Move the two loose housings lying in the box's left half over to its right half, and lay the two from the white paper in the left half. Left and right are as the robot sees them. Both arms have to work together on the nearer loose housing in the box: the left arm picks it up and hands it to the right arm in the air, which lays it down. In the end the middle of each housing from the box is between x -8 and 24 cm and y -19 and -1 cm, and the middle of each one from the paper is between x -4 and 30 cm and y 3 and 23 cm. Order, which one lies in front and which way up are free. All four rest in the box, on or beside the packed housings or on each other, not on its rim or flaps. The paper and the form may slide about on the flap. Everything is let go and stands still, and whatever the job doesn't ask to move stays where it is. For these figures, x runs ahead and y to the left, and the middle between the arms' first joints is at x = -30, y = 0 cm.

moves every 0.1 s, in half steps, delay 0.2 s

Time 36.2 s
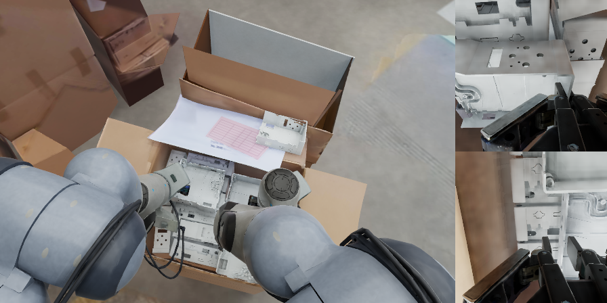C565 R530742314505599510403502524025e528587243 L458746338510590542403499525003e448596271

R499400488489504509500 L499502492
R504404500485504509500 L497502490
R506414506485504509500 L497502490
R511414521485506509506 L497502490500502500522
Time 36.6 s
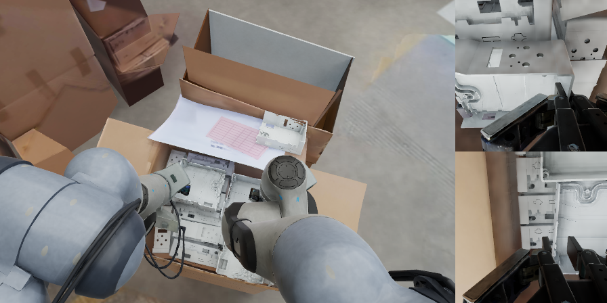C565 R531728315505600509403502524025e536579233 L459746338511590543403500525003e448597271

R512412535483506509506 L497500488498500500522
R513416539482506507505 L497500490498500500521
R519418553482504505500 L498498494498500500509
R528420562482502505500 L498494498
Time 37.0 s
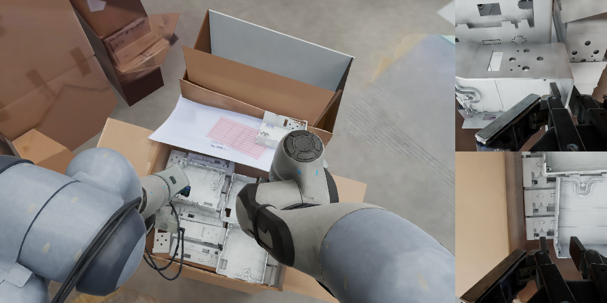C565 R533718317501600502403500525031e546575231 L459747337512590543403500526020e448597272

R530434556484500503500 L498494500
R534448566484502503500 L500480498
R537464576484502501500 L500464496
R530478566486502497500 L500462494
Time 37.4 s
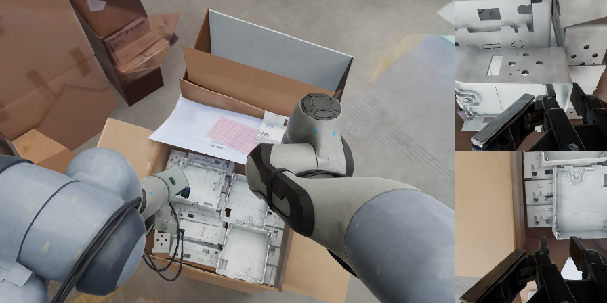C565 R537708325496600494404498527031e549574232 L458747337511590542403500525025e447597272

R533496576488500495500 L497434488
R531510580486500493500 L493410482
R531514578486500495500 L489402481
R536518586486500495500 L477394479500500502509
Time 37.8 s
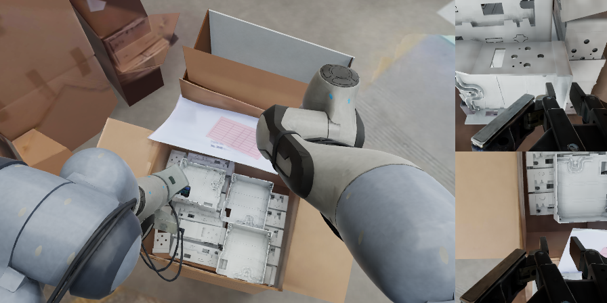C565 R542704333493599489404496528031e544578238 L459744337512589543403501526025e446595270

R538520592486500497500 L469392478500500502509
R536518588488500497500 L466404476500500500509
R536520592488500499500 L453412479500500500517
R536520592486500499500 L443418486502500500517
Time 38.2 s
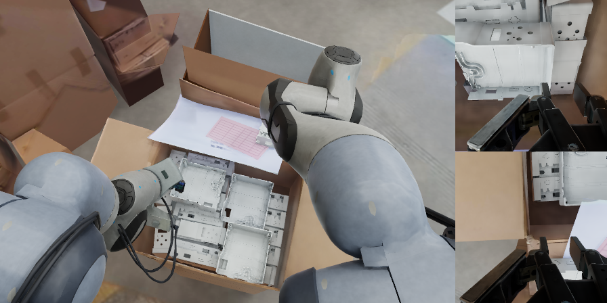C565 R547708344493598484404498528031e538586250 L455732337512589545403500525034e439585261

R532516588486500499500 L437426490502500500517
R532516590488500499500 L431428492502502498524
R532516588488500499500 L430430494502502498519
R527514582488500499500 L428434499502502498518
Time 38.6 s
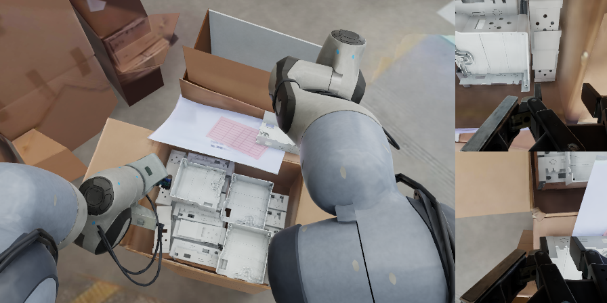C565 R553712355492597479404498528031e537596262 L447722336511588547403499524051e430578253

R520508563490500499500 L446444497502500498507
R515504553492500499500 L456450497502500498514
R511500543492500499500 L468458494502500498514
R507496540494500498500 L472462496502500498513
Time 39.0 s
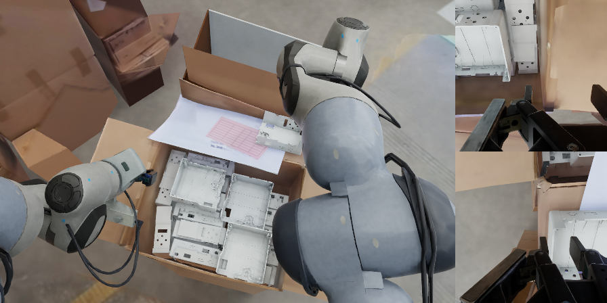C565 R557715365491597475404498529031e541606272 L437715337512587548403499525070e421574248

R506492536494500498500 L472466496
R506492530 L476468496
R506492526494502498500 L478470495
R503490520 L484474497
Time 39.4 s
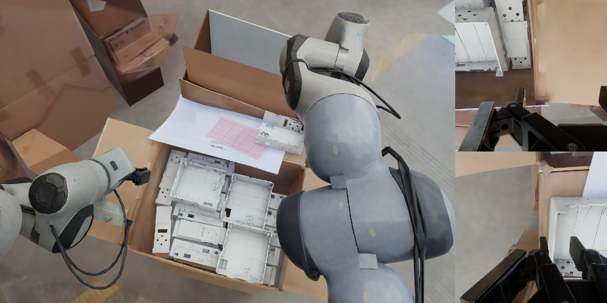C565 R559717369491596474404498528031e543612276 L433712337512586550403499526083e417573245

R501490518 L484474499500498498505
R501490518 L484474501500498500505
R501492518496502496500 L480472503
R501492516494502496500 L482474505
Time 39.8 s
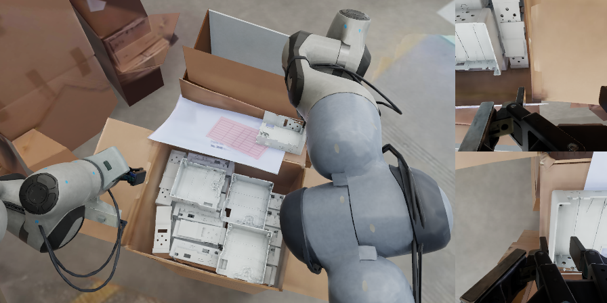C565 R560718372490596473404498528031e545614278 L431710337513586550404499526086e415572243

R501490512494502496500 L484476505
R501488510496502496500 L489478509
R501488508496504496500 L491480509
R498486506496504496500 L493482508
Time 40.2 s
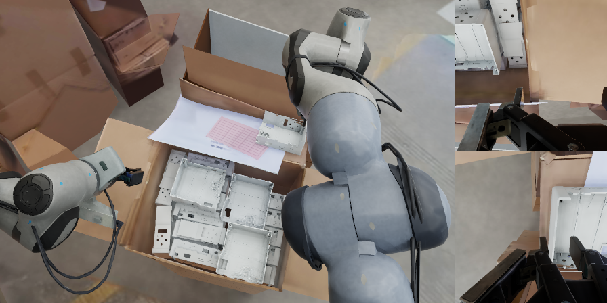C565 R560718373490596472404498527031e546617280 L429709336513586550404500527088e414572241

R498486506496504496500 L491482509
R498488506 L493482508
R500492506 L496486506
R504498502 L500492502
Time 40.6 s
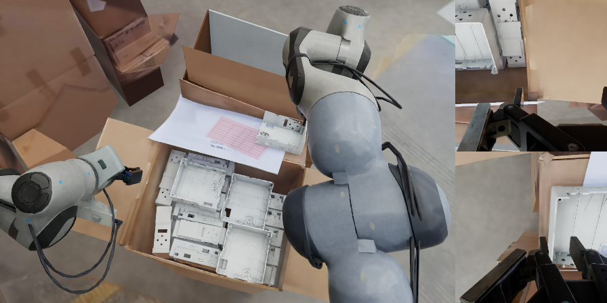C565 R560717373490595471404498528031e546617280 L428708337513586550403499526088e413572240

R506500500
R506500498 L504504498
R506500498 L504506498
R506498498 L504506498
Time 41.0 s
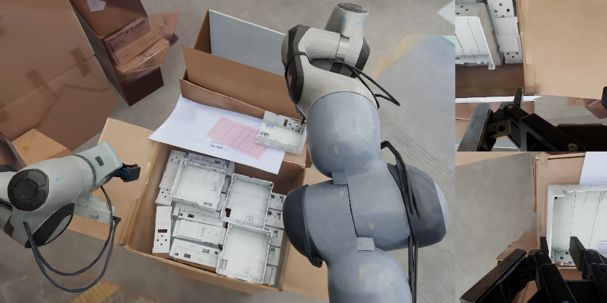C565 R559717374490595471404499529031e546618281 L428706337512586550403499525088e412571238

R504496498 L504506498
R502498498 L504506498
L502506498
L500506498
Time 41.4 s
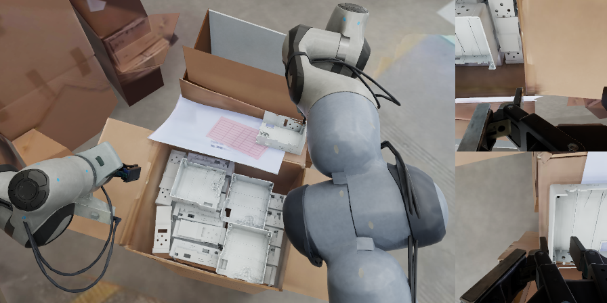C565 R560717374491595471404500529031e546619281 L428706337512586550403499525088e412571238

L498506498
L498506498
L500506498
L500506500
L500504500
hold
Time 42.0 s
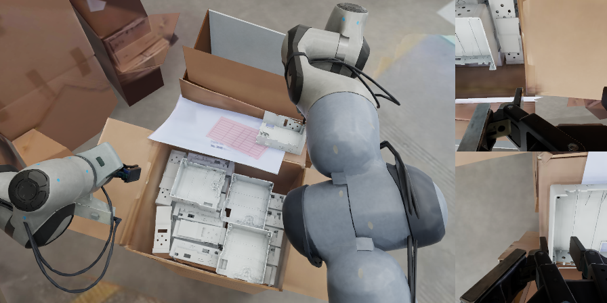C565 R560717374491595471404500529031e546619281 L428706337512586550403499525088e412571238

hold
hold
hold
hold
L502498504
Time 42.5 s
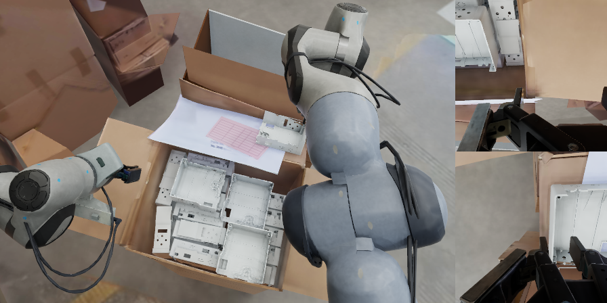C565 R560717374492595471404500529031e546619281 L428707337512586550403499525088e412571238

L502498504
R500510496 L502498504
R498520494 L500498504
R495548488500500504500
R493574484
R491590485
R487596485504500506500
R485576489504498506500
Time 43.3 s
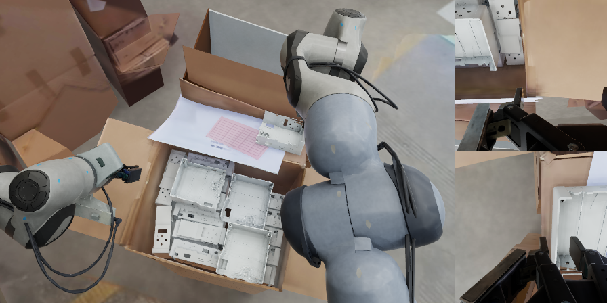C565 R560723372492595469404501529031e545620281 L428706337512586550403499525088e412571239

R486556493506498508500
R486532499506498508500
R486518503507500510500
R486510505505500510500
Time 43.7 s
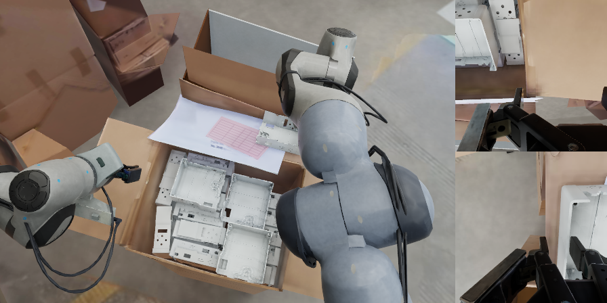C565 R560732370493595469404503529031e544622282 L428707337512586550403499525088e412571239

R486508505505500510500
R486510505505500510470
R486510505505500510470
R488508503505500508472
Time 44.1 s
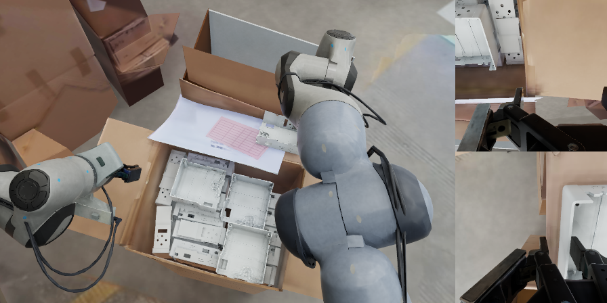C565 R560733369493595469404502529030e544622282 L428706337512586550403499525088e412571239

R492504499502500506487
R494500494
R494498492
R491490489
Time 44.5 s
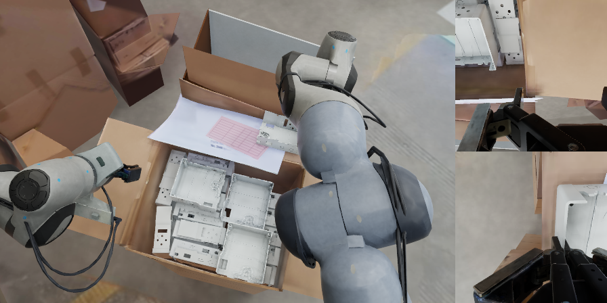C565 R559734370491595471404499528003e544622282 L428706337512586550403499525088e412572239

R489482485
R482460471
R477438461
R475416454
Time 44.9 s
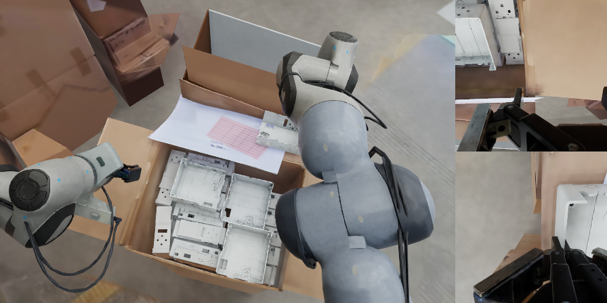C565 R559733369490595471404499529003e544620281 L428706337512586550403499525088e412572239

R477402447
R489412451
R497426454
R504454466500502494497
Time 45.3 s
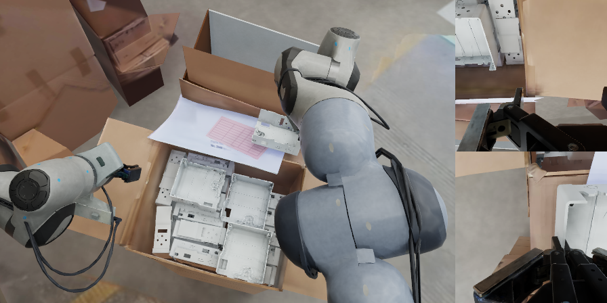C565 R554724365487595472404495528003e542613277 L428706337512586550403499525088e412572239

R510474475497502492497
R515486483497502490497
R517492489497500490497
R516490493499500490497
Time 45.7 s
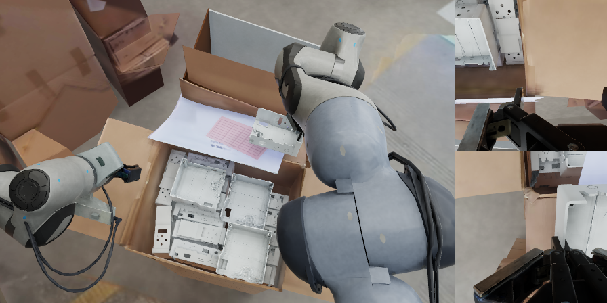C565 R552718362485595472404494528003e542606272 L428706337512586550403499525088e412572239

R514488495499500490497
R510488497499502492497
R506490498
R502492498
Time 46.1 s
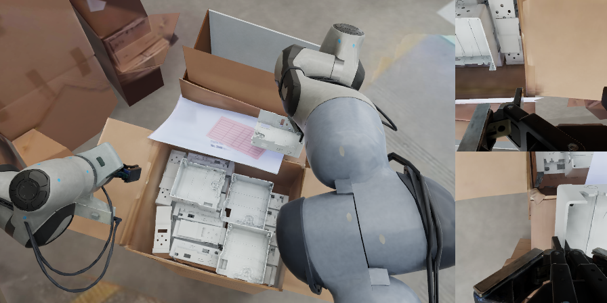C565 R554718361489595472404497528003e542605272 L428706337512586550403499525088e412572239

R502496498
hold
hold
hold
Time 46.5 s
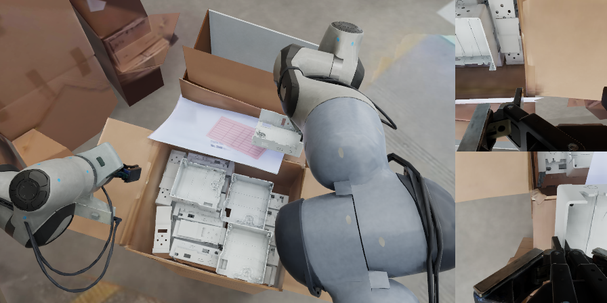C565 R554717361490595472404498529003e541604271 L428706337512586550403499525088e412572239

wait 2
R489490491502500500497
R481480479506498498497
R459454455514498495497
R440432432520496493497
R422412409524496492497
R411404393526496494497
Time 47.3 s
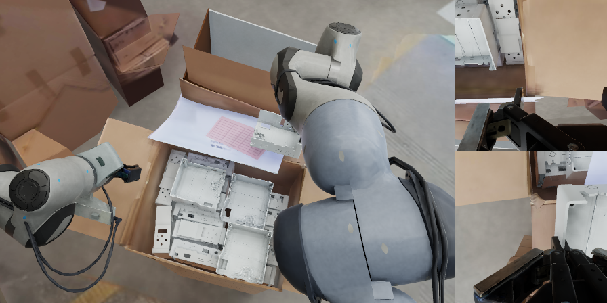C565 R552714359492596475404500528003e540600267 L428706337512586550403499525088e412572239

R417414395524498498497
R428430402522498501497
R440444416520498503497
R445462425518500501497
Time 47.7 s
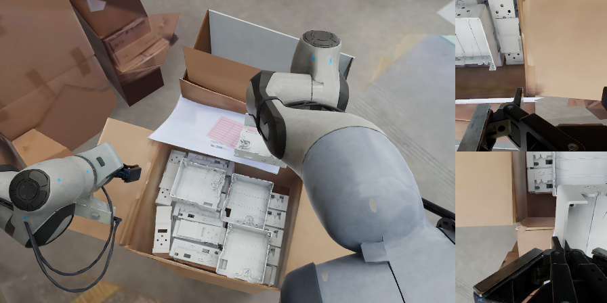C565 R539702346499599486403503526003e540584248 L428706337512586550403499525088e412572239

R441474430518500501497
R440482434516500501497
R436492436514500503497
R434498436514500503497
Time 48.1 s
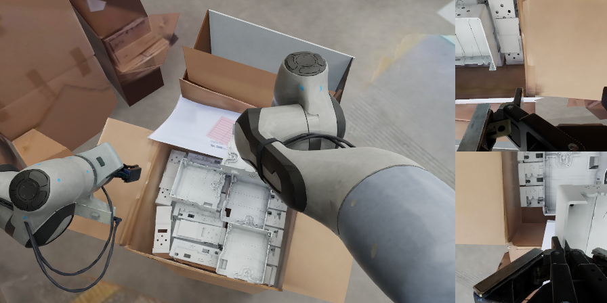C565 R531697334502600494403503525003e549575235 L428706337512586550403499525088e412572239

R432502438514500503497
R449498459512500503497
R445498459510500503497
R443498460512500503497
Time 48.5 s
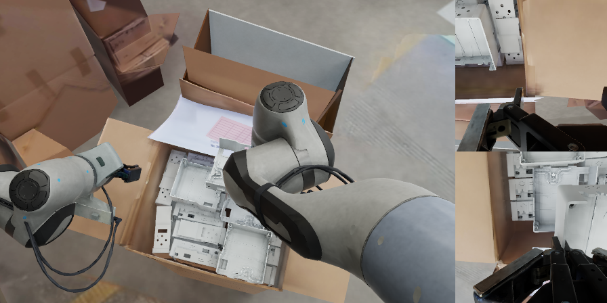C565 R522698324503600500403503525003e556572228 L428706337512586550403499525088e412572239

R435500452512502501497
R448498463510502503497
R443504462510500503497
R444508464512500503497
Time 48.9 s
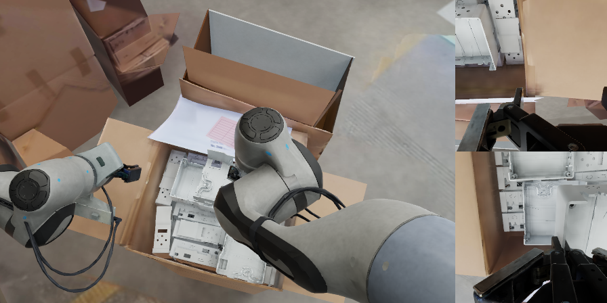C565 R514700316504600504403503525003e558571226 L428706337512586550403499525088e412572239

R437514460512502501497
R431524456512502501497
R427532459510502501497
R430540464510500501497
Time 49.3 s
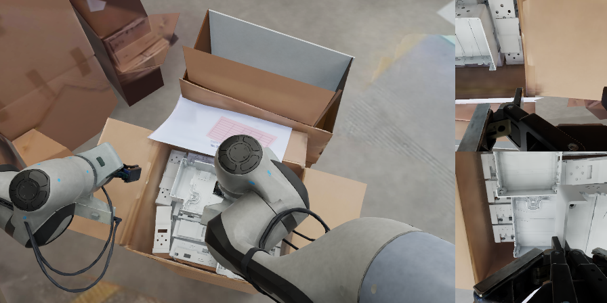C565 R506704309504600508403502525003e558571224 L428706337512586550403499525088e412572239

R432550474510500499497
R433560482512502497497
R433568486512502495497
R450554499510502495497
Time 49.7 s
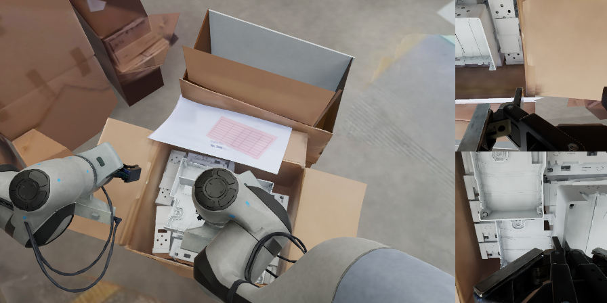C565 R496709300502599511403499525003e554571224 L428706337512586550403499525088e412572239

R450558499508502495497
R448560501508502497497
R440562502508502497497
R440576504508502497497
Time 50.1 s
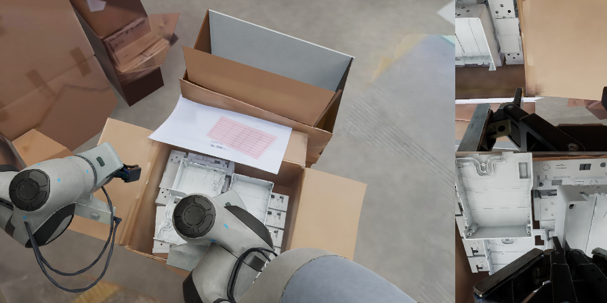C565 R489718295504599514403500525003e545574225 L428706337512586550403499525088e412572239

R443588510508502497497
R451584515506502498497
R461592523
R468598528
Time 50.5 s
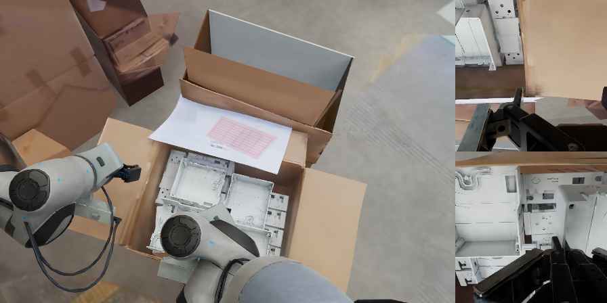C565 R483727291504598517403500524003e534577227 L428706337512586550403499525088e412572239

R474576530
R480568531
R482562531
R482550527
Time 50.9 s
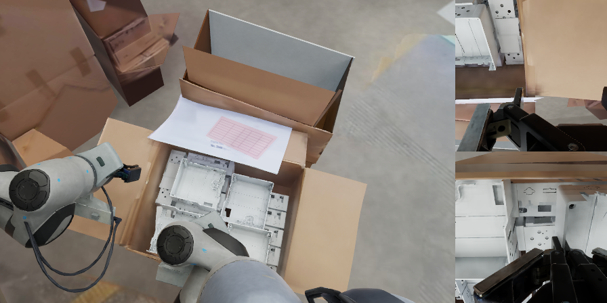C565 R481738291505598518403501524003e523584229 L428706337512586550403499525088e412572239

R481542523
R483534521
R483526521
R483520521
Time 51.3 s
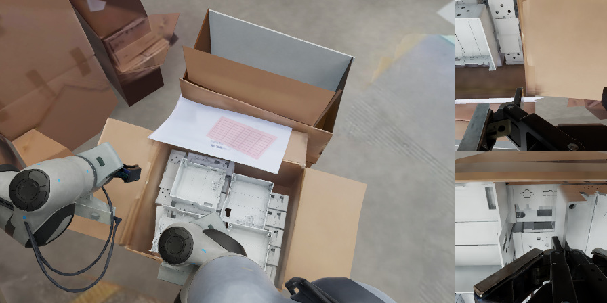C565 R480744292506598518403501524003e519588232 L428706337512586550403499525088e412572239

R483516521
R485514519
R485514519
R487512517500502502522
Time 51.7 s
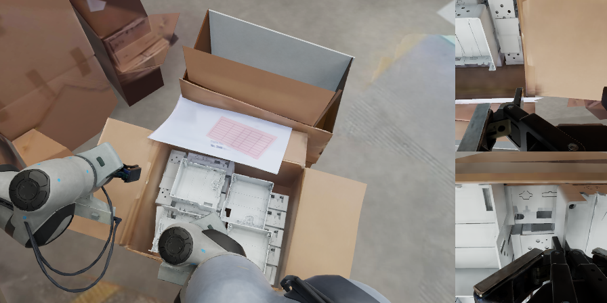C565 R480745292506598518403501524003e517589233 L428706337512586550403499525088e412572239

R493510512500500500522
R497506508500498500521
R500502502500498500509
R502486496
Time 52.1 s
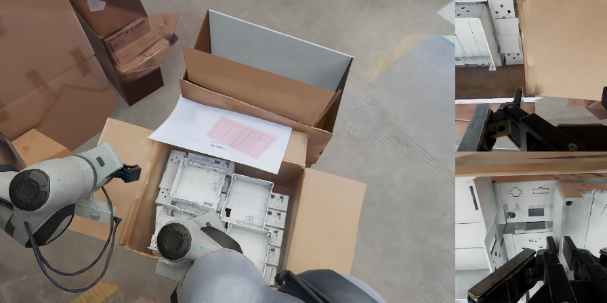C565 R478747295505598518403500526021e516591234 L428706337512586550403499525088e412572239

R502470494
R506434494
R511400491
R540378493500500498508
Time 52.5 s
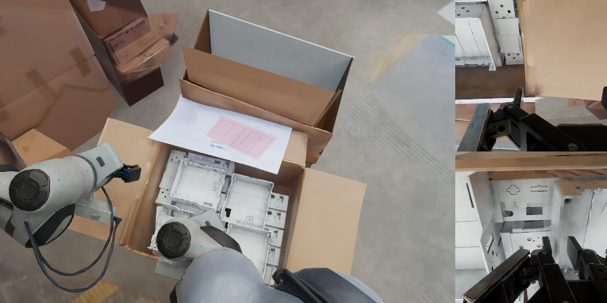C565 R478747295505598519403500525025e516590234 L428706337512586550403499525088e412572239

R566366494498500498508
R600372492496500498517
R622380490496498498510
R634388489494498498518
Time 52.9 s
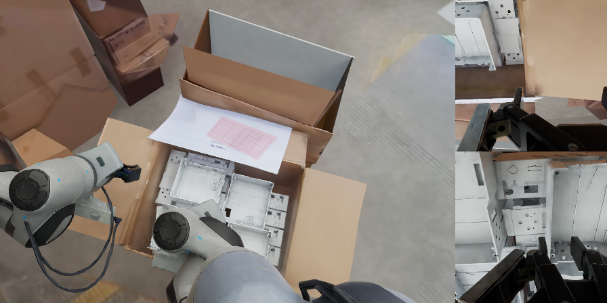C565 R479733299505598520403499526033e525583230 L428706337512586550403499525088e412572239

R633394487494498500510
R627396488494498502518
R623398488494498502509
R621398488494498502518
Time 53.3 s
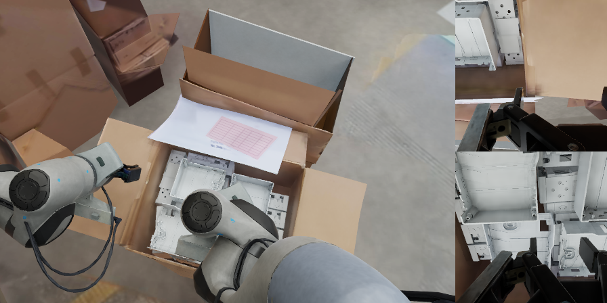C565 R496718304506598520404501526052e544574227 L428706337512586550403499525088e412572239

R620400490496498502509
R618402490496496504518
R618404490496496504509
R608414489496496504515
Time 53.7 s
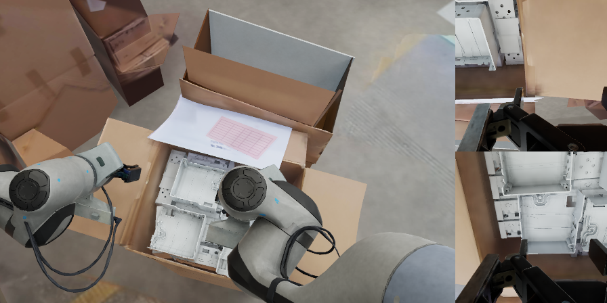C565 R513704307506598518404501527071e566570221 L428706337512586550403499525088e412572239

R595424486498498504506
R569446482498498502508
R551466479
R531486476
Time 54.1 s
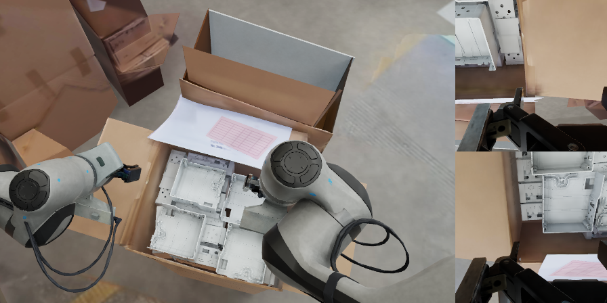C565 R528691310504598517404500527086e582571213 L428707337512586550403499525088e412572239

R519498477
R513504477
R513506477
R513504479
